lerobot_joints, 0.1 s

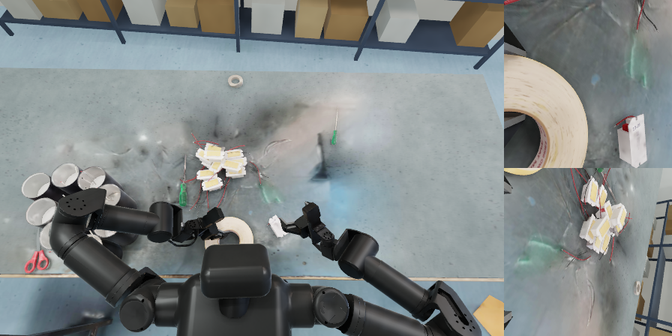R joints 82 -71 -59 -157 -74 21 -19, 316 -191 140, 70 46 -54, 54 -84 0, 107. L joints 66 127 29 -140 79 10 21, 283 71 19, 27 -59 -76, -91 -42 0, 59. Camera 16 -32 1132, 43 -1 -90, 1 -100 1
{"right_j1.pos": 82.2, "right_j2.pos": -70.9, "right_j3.pos": -58.6, "right_j4.pos": -157.3, "right_j5.pos": -74.0, "right_j6.pos": 21.2, "right_j7.pos": -19.1, "right_grip.pos": 100, "left_j1.pos": 66.0, "left_j2.pos": 126.5, "left_j3.pos": 28.9, "left_j4.pos": -140.0, "left_j5.pos": 78.9, "left_j6.pos": 10.0, "left_j7.pos": 20.6, "left_grip.pos": 55}

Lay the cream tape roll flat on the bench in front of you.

{"right_j1.pos": 82.2, "right_j2.pos": -70.9, "right_j3.pos": -58.6, "right_j4.pos": -157.3, "right_j5.pos": -74.0, "right_j6.pos": 21.2, "right_j7.pos": -19.1, "right_grip.pos": 100, "left_j1.pos": 66.0, "left_j2.pos": 126.5, "left_j3.pos": 28.9, "left_j4.pos": -140.0, "left_j5.pos": 78.9, "left_j6.pos": 10.0, "left_j7.pos": 20.6, "left_grip.pos": 23}
